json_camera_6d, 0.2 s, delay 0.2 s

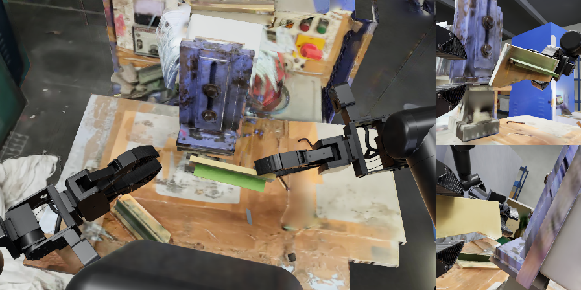R 74 45 777, -98 20 -1, 3 21 98, 61. L -123 27 804, 81 -48 32, 2 57 82, 33. Camera 841, 7 -60 -80
{"right": {"position": [0.074, 0.045, 0.777], "rotation": [-0.198, -0.958, 0.209, 0.035, 0.206, 0.978], "gripper": 0.061}, "left": {"position": [-0.123, 0.027, 0.804], "rotation": [0.580, 0.663, -0.474, 0.018, 0.572, 0.820], "gripper": 0.033}}

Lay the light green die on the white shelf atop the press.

{"right": {"position": [0.074, 0.043, 0.775], "rotation": [-0.195, -0.960, 0.203, 0.024, 0.202, 0.979], "gripper": 0.047}, "left": {"position": [-0.074, 0.059, 0.767], "rotation": [0.383, 0.899, -0.212, -0.078, 0.260, 0.963], "gripper": 0.032}}
